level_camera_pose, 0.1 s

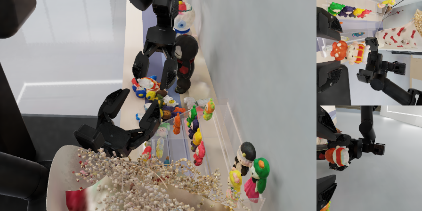R -38 481 591, 45 -34 82, 88 4 -47, 72. L -15 500 653, -19 54 -82, -98 -5 19, 44. Camera 681, 0 66 75, 100 0 0
R491620398545466582588504453072 L496625413481554418402495519044

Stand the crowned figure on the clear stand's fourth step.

R491620398545466583588504454070 L496624412477549416403496524037
